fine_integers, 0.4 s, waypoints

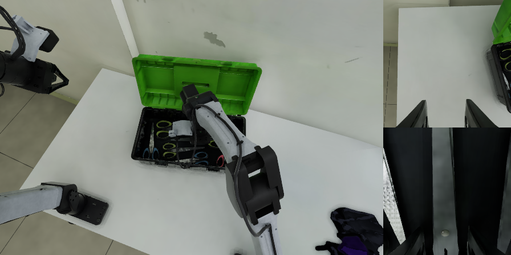R 350 1 17, 0 -1 -100, 94 35 0, 38. L 270 355 319, 50 2 -87, 0 -100 -2, 32. Camera 78 -60 718, 40 13 -91, 32 -95 0
34959,133,1713,17871,25691,-149,3845,27007,35544,31857,-30190,87,-8049,3229

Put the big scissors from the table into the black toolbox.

33722,-91,6564,20659,24256,486,4508,26987,35539,31881,-30184,88,-8066,3118
